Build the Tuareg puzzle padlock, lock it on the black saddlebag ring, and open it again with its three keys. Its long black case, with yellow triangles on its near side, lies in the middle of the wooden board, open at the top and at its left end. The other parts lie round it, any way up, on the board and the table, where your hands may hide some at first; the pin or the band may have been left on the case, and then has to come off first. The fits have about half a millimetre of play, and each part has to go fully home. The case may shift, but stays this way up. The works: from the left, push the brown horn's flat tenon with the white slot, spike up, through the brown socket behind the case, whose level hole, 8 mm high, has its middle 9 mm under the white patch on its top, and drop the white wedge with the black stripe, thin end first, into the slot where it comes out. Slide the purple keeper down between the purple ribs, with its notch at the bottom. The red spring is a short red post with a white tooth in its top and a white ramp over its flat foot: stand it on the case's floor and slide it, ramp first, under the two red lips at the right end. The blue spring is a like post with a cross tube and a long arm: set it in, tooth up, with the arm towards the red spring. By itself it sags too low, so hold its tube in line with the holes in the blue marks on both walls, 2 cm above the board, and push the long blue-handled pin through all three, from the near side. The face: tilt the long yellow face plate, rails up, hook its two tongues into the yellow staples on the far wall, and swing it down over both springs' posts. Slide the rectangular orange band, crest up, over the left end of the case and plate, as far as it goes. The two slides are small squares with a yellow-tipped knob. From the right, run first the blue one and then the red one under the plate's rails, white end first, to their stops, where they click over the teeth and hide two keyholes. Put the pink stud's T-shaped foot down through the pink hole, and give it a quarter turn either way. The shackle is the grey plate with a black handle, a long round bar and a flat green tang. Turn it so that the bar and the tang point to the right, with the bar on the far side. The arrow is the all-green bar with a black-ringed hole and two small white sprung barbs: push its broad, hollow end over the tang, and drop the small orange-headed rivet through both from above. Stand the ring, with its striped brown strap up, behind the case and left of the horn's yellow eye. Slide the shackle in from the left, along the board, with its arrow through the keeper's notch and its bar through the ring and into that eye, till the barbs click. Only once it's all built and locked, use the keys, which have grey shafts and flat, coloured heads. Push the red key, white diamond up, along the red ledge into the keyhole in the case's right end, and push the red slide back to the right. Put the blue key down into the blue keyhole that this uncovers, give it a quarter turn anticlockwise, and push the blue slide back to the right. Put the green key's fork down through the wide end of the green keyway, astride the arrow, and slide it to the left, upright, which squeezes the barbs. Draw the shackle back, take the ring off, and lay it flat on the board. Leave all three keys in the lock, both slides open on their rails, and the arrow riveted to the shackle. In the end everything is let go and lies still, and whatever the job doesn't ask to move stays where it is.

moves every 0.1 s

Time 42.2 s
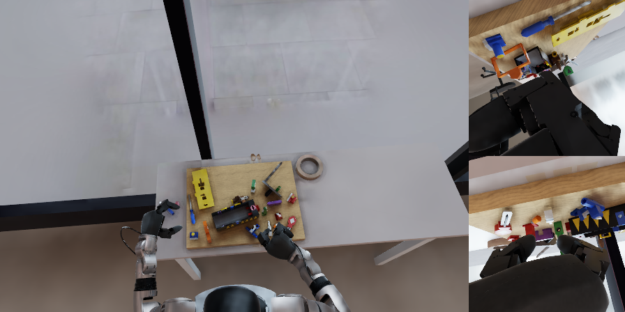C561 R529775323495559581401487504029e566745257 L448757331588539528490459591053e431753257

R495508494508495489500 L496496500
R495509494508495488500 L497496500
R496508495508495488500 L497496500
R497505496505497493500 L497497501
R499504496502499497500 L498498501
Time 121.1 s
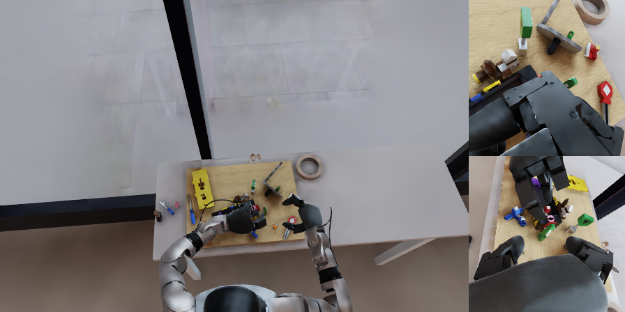C561 R539757333423558528499456590055e567743261 L512772338541578548591472468064e450743293

hold
hold
R493504498499496493471 L490497499495496496493
R487509497498492487471 L481493498490493491493
R481512495497489483480 L477489497486491487500
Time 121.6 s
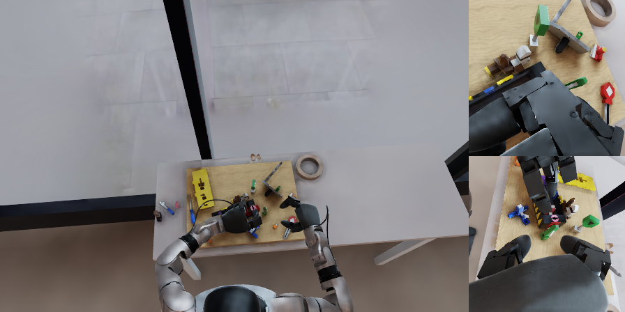C561 R537758333427565524491457590037e567742262 L507771337542579545591465476063e446744291

R479514495497488482491 L478486497486491486500
R479514494497488482500 L478485497486490485500
R480514495497488482500 L477486497486490485500
R480515494497488482500 L478485497485490485500
R480515494497488481500 L477485497485490485500
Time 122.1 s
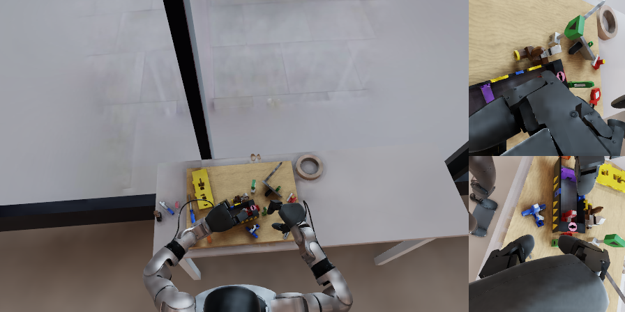C561 R528764331444582509464466587032e567741267 L496766336552578535583444501062e437745284

R480515494497488481500 L477486497486490485500
R481515494497488481500 L477486497486490486500
R481515494497489482500 L476487498486490486500
R480515494497489482500 L476487498486490485500
R480515494498488482500 L476489498486490485500
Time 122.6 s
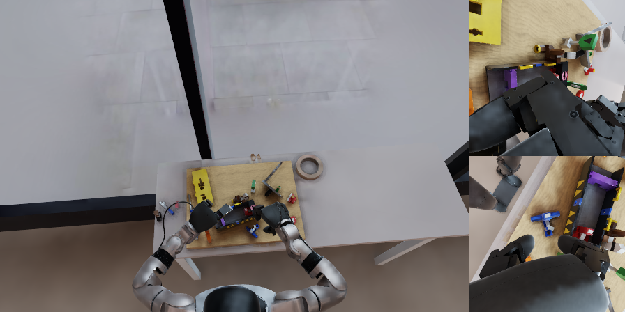C561 R519769328467595498442482580032e564741275 L485761335563573528567431527062e430745277

R480515495498488481500 L475490498486490486500
R481515494497488481500 L475491498486489486500
R482515495497489481500 L474492498486489486500
R490511497498493487500 L474493499486489486500
R496506498500497494500 L473494499486489486500
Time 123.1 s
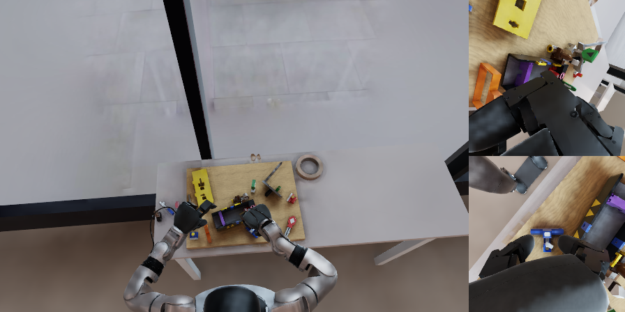C561 R511774326491599491428500569032e559741282 L474758334573564524546428552062e426743270

R500502500 L474495499485489486500
L473496499485489486500
L473496499486489486500
L473497499486489487500
L473497499486489487500
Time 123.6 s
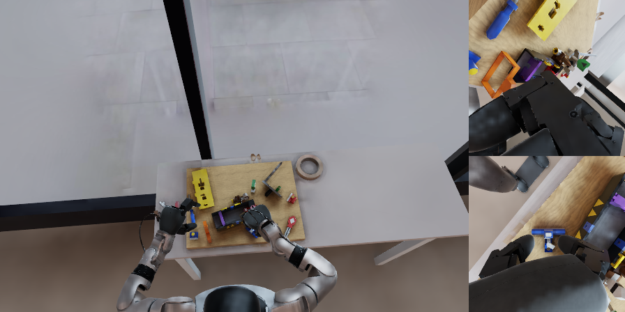C561 R512775326492599491428500569032e559741282 L462757333581553524521435573062e423741264

L472498499485489487500
L481499499490492491500
L483499499492493493500
L483500499492493493500
L481500499491493493500
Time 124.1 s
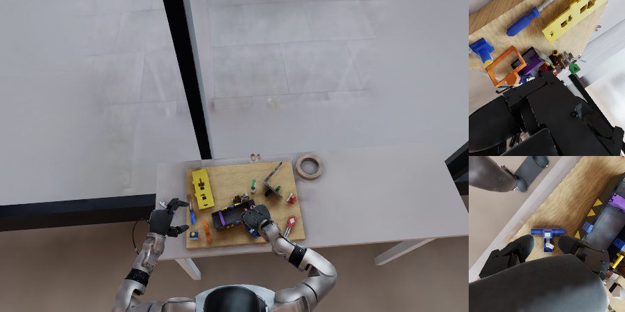C561 R511775326492599492428500569032e559741282 L454756332586544526503446584062e421739261

L487500499494495495500
L488500499495496497500
L489501499495496497500
L488501499494495497500
L488502499494495497500
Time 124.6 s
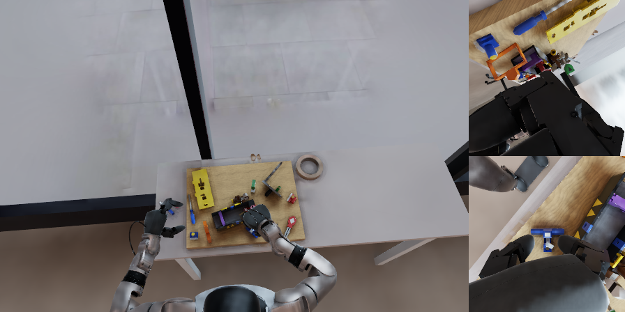C561 R511775326492599492428500569032e559741283 L450756332587540528494453588062e420738259

L488501499495496497500
L489501499495496497500
L491502499496497499500
L493502499498498500500
L496502499
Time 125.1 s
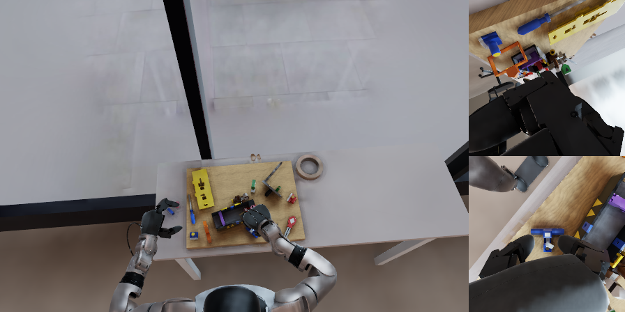C561 R511775326492599492428500569032e559741283 L448756332588538529489457590062e420738259

L496502500
L496502500
L497502499
L498501499
hold
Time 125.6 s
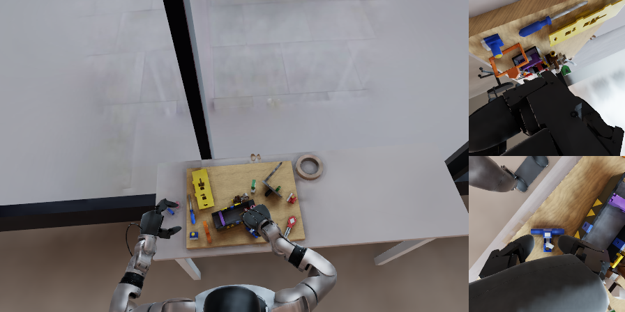C561 R511775326492599492428500569032e559741283 L447756332588538529488458590062e420738258

hold
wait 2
R500506500
R499511500
R500515500
R501515500
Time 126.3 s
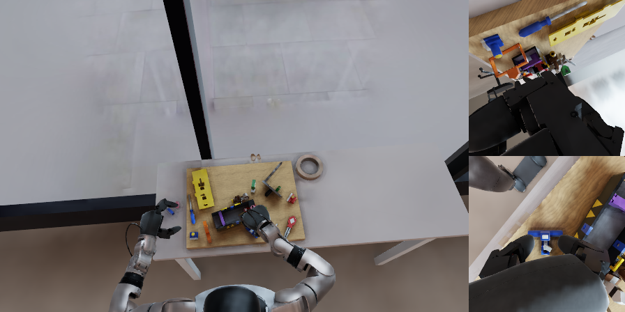C561 R511777327491599492428499569032e558742282 L447756332588538529488458590062e420737258

R502513500
R502509499
R502508498
R501509498
R501510498
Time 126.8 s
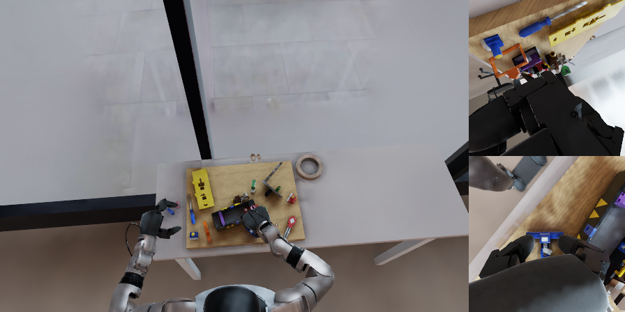C561 R511781327491599493428499569032e557743282 L447756332588538529488458590062e420737258

R501509498499500499486
R501508498499500499486
R501506498499500499474
R501504498499500500480
R501503497499500500490
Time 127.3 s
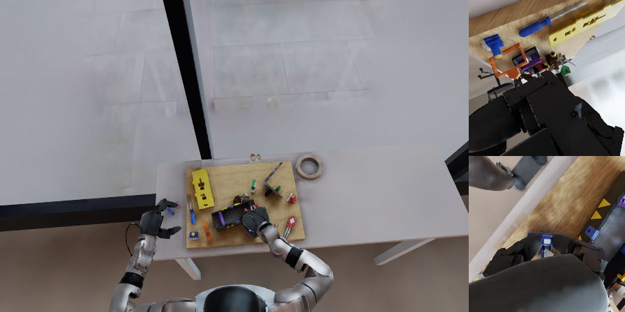C561 R511782327492599493428499569014e557744282 L447756332588538529488458590062e420737258

R501503497499500500491
R501503497499501500491
R501502497
R501502497
R501502497
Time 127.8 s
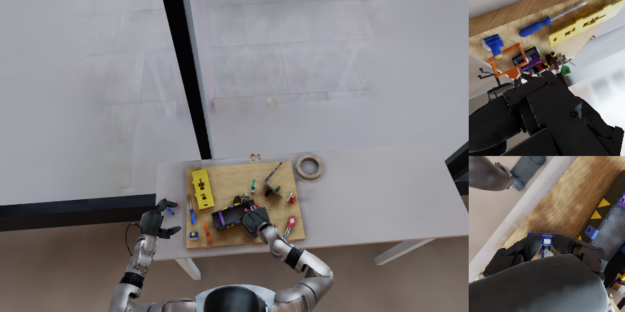C561 R511782327492599493428498570014e557744282 L447756332588538529488458590062e420737258

R501502498
R501502498
R501502498
R501502499
R501489499
R501477498
R499478500
R497483505503500502491
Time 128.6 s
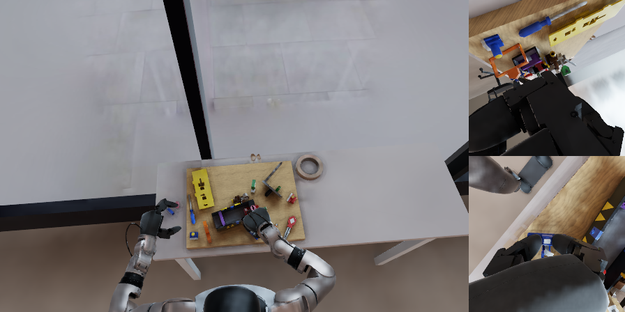C561 R512779325493599489428503569014e558743282 L447756332588538529488458590062e420737258

R497490506504500501491
R498491507504500501491
R498492507504500501491
R498492507504500501491
R499494505503500501491
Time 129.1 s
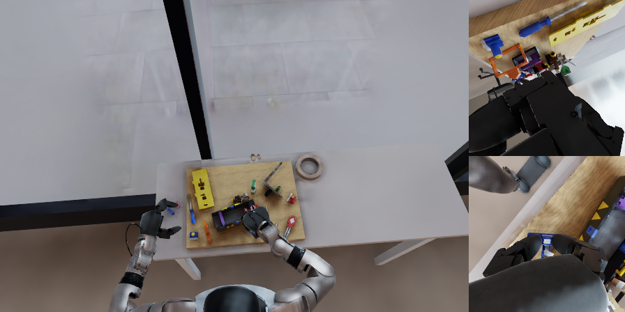C561 R511777325493599490428502569014e558743282 L447756332588538529488458590062e420737258

R499496504
R499497502
R500499501
hold
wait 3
R494483505500500502491
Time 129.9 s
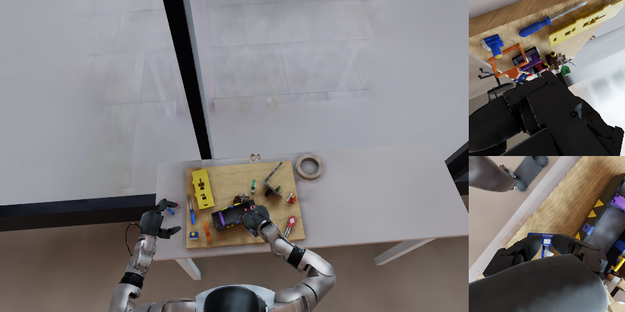C561 R511776327492599492428500569014e558742283 L447756332588538529488458590062e420737258

R487466510501501505491
R480457513501501508491
R477459514500501510491
R480478513500501509491
R485496511499501507491
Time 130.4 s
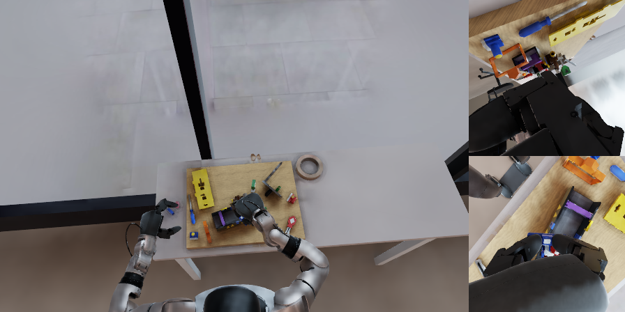C561 R502761332481598495429489569014e554740289 L447756332588538529488458590062e420737258

R490507509499501505491
R491506508500501504491
R492504506501500503491
R493503506
R493504505500500502491
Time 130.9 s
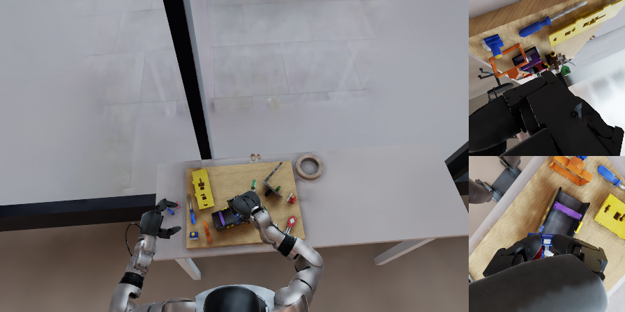C561 R499763336475597496431485570014e551741290 L447756332588538529488458590062e420737258

R493505504500500502491
R493505503500500503491
R495503502
R497502500
R498501499
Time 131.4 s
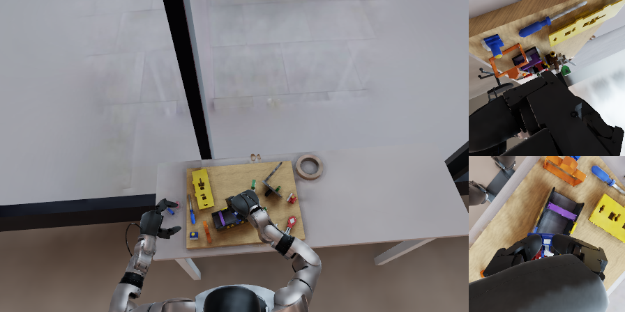C561 R498764337473596497432483571014e549742290 L447756332588538529488458590062e420737258

R498501499
R498501499
R498501499
R498501499
hold
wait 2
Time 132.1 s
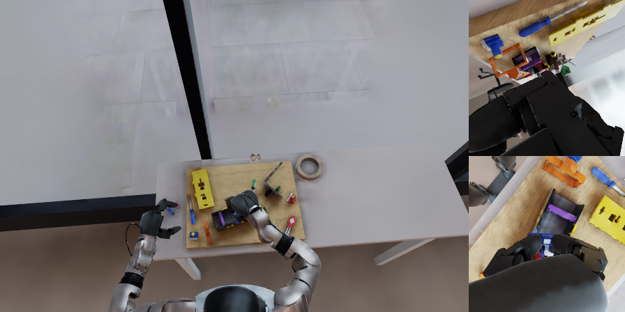C561 R497765337473596496431483571014e549742290 L447756332588538529488458590062e420737258

hold
R513493498500504506491 L501503502502504507466
R527486497500509512491 L502507503505508513466
R523486498501508511491 L502508503504507512476
R522483498502509513491 L503509502504508513489
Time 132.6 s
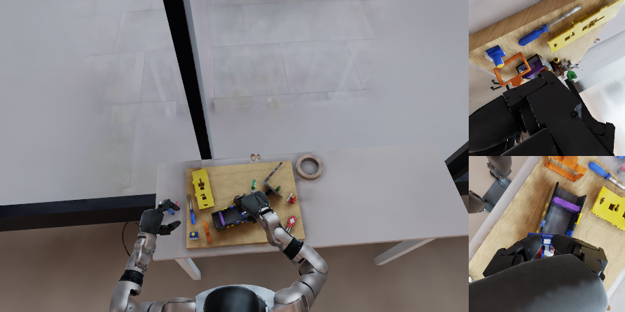C561 R504762336463593498439477576014e555743285 L447758333584547526500453588031e420738260

R528482498502511515491 L505510503504510514500
R525486498501509512491 L504507503504508511500
R525485499502509513491 L503509503504509512500
R530486498502511515491 L504510503505510515500
R539489497502514518491 L505511505506512519500
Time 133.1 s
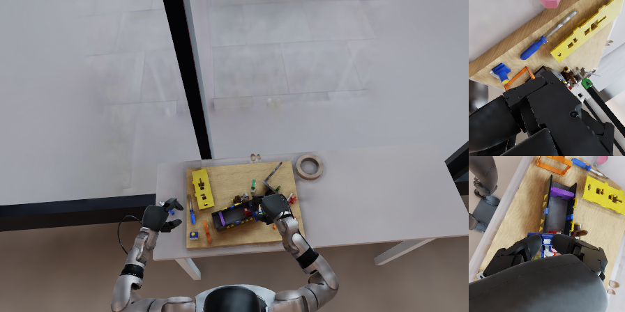C561 R517758335445583506459467585014e561744276 L449761334576562519522448583029e421738265

R539489498503515519491 L505513504506512519500
R540492498503515519491 L505513504506513519500
R541495498503515519491 L505513504506513519500
R542498498503515519491 L505513504506513519500
R540500498503514518491 L505512504506512518500
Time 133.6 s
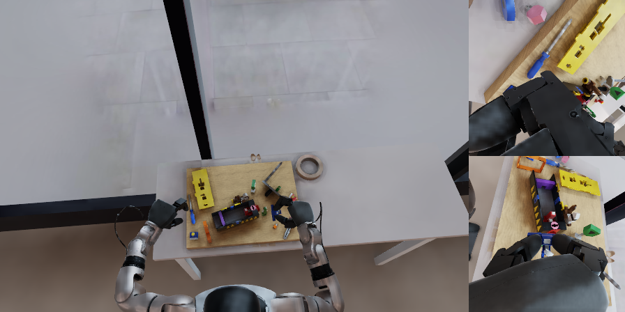C561 R534757334427564523490457590013e563747264 L451765336558581513552452570029e422737270

R528499498502510512491 L503508503504508512500
R515499499501505505491 L503508503504508513500
R505499499 L504509505506510515500
R503501498 L506510506507512518500
R503501498 L505511505507512519500
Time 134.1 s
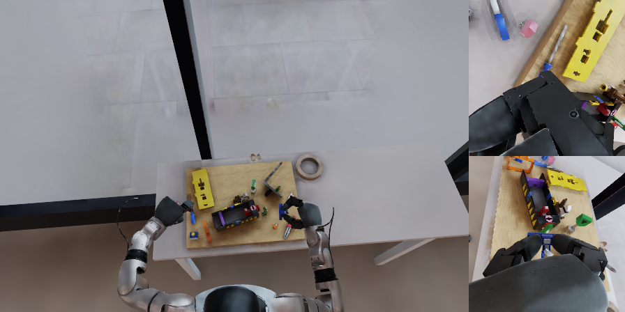C561 R539756334424558529499455589013e563748261 L452769338539591512573461557029e424737275

R502501498 L505511505507512519500
R502501498 L505511506507513519500
R501501499 L505511506507513519500
R501501499 L504511506506513519500
L503507503504508512500
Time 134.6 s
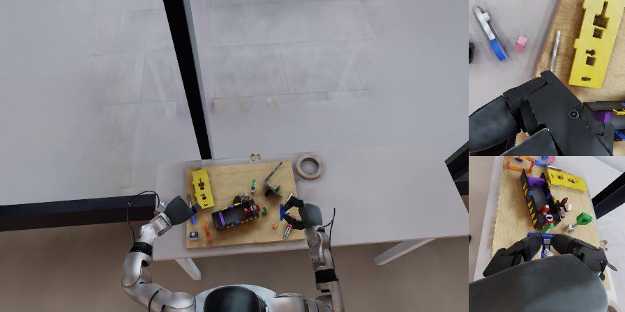C561 R540757334424558529500455589013e563748260 L453774340515597516590480538029e426735280

L503506504504507511500
L504505504505507511500
L505505506505508512500
L505504506506508512500
L505504506506509512500
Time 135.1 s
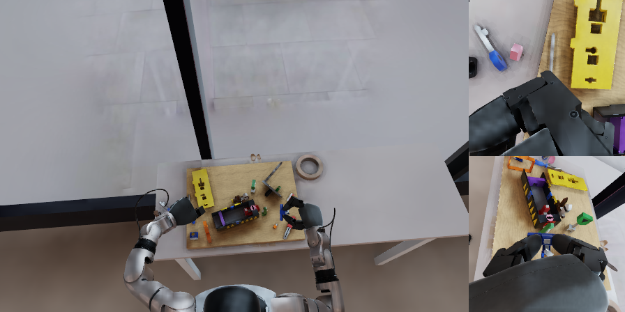C561 R540757334424558529500455590013e563748260 L454777341501598521596494527029e427735282

L504505506506508512500
L504502505504505508500
L503500503502502504500
L503497503
L503497503
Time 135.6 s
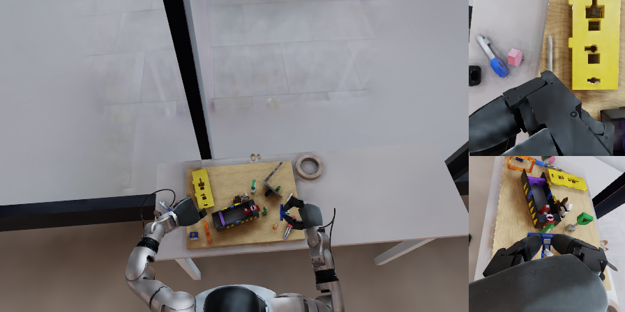C561 R540757334424558529500455590013e563748260 L455779341493597524598502521029e428735283

L502497504
L502497503
L502497503
L501498501
L501499501
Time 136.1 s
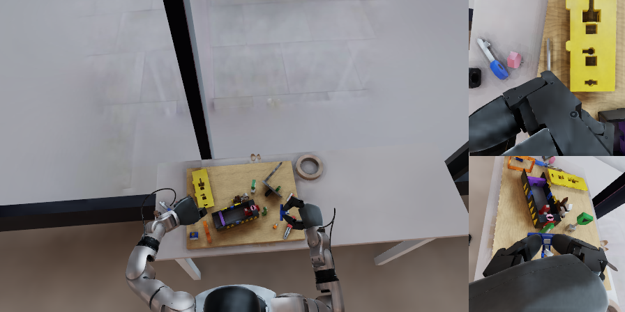C561 R540757334424558529500456590013e563748260 L455778342493597525598502521029e428735283

hold
hold
L501506500
L501510501
L500512501500501499500
L498513500
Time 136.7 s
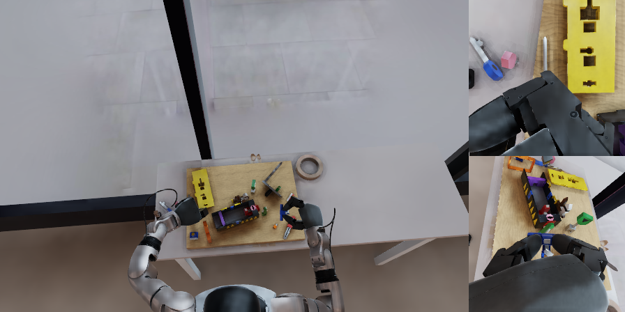C561 R540757334424558529500456590013e563748260 L456781342494597525598500520029e430736284

L499508500
L499507500
L499508500
L499509500
L498508500500500501494
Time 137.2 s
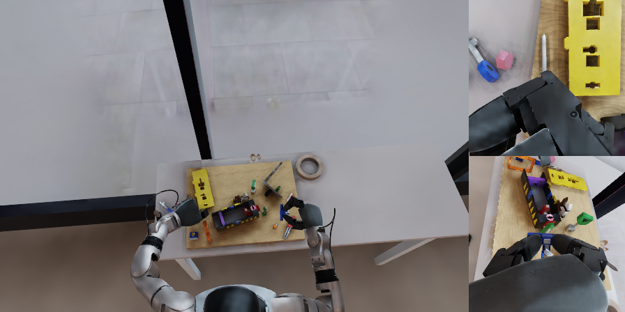C561 R540757334424558529500456590013e563748260 L456784343495597525598500520029e431737285

L498507500500500501494
L499505499
L499504499
L499502499
L499503499
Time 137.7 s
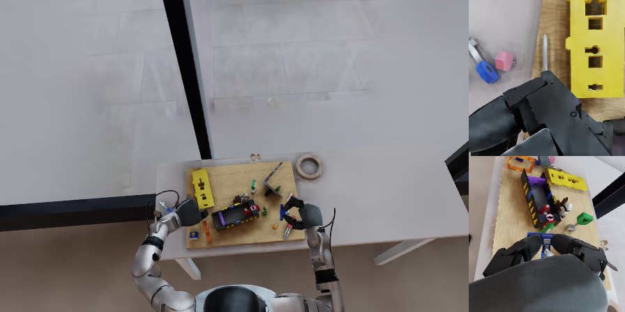C561 R540757334424558529500456590013e563748260 L456785343494597525598500520025e431738285

L499502499
L499502499
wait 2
L500502498
L500502498
L500502498
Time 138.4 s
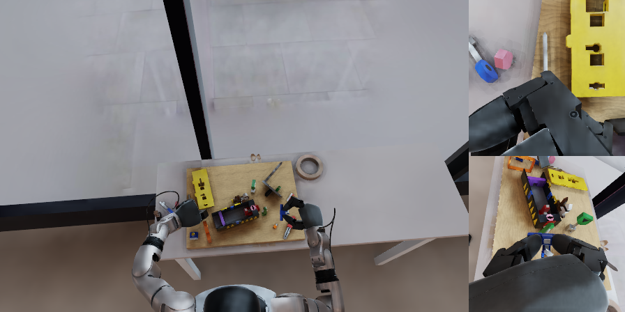C561 R540757334424558529500456590013e563748260 L456785342494597525598501520025e431738285

hold
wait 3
L499501500
hold
hold
hold
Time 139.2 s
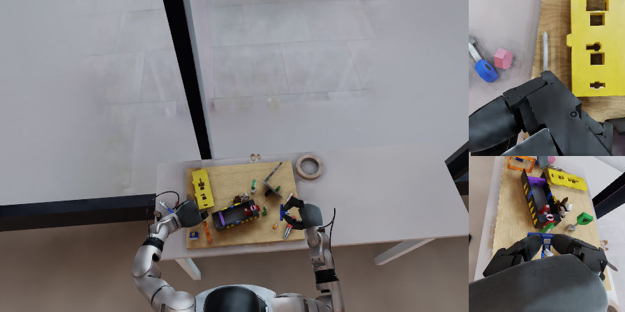C561 R540757334424559529500456590013e563748260 L456786342495597525598500520025e431738285

hold
hold
L499502500500500501477
L499503500500500501477
L502502499499500500486
L502501499499500500492
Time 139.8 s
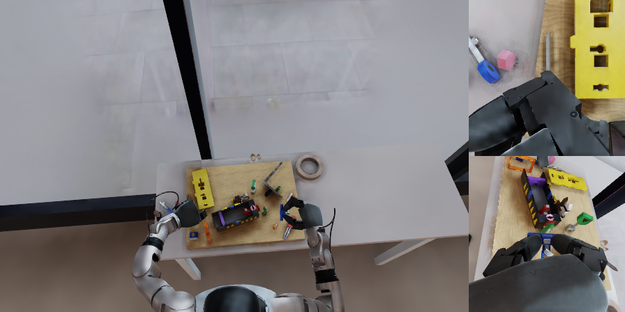C561 R540757334424559529500456590013e563748260 L455786343493596525598501520011e431738285

L502501499499500500492
L502501499499501500493
L502501499
L502501499
L502501499
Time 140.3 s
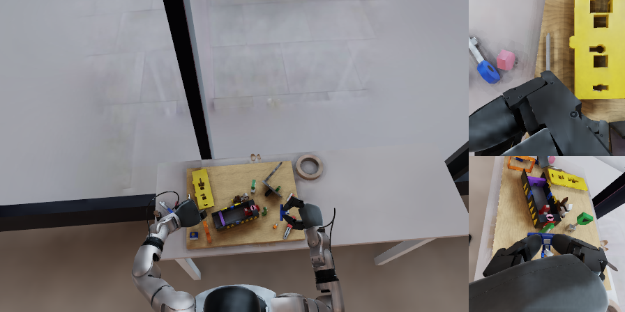C561 R540757334424559529500456590013e563748260 L455786343493597525598502520011e431738285

L502501499
L501501499
hold
L501488499
L501476499
L502477500
L502483504503499497493
L501490505503498498493
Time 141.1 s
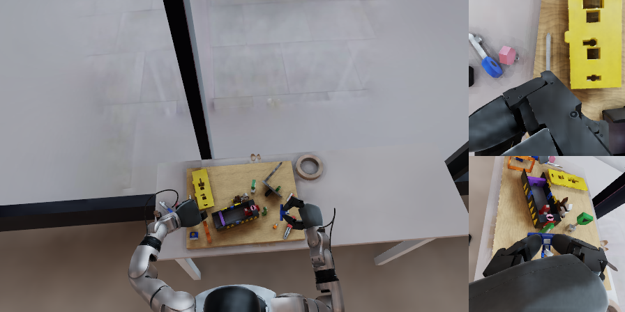C561 R540757334424559529500456590013e563748260 L456782341493597522598503518011e430736284

L498491506503498498493
L497493506503498498493
L497493506503498499493
L498494505502498499493
L500495503
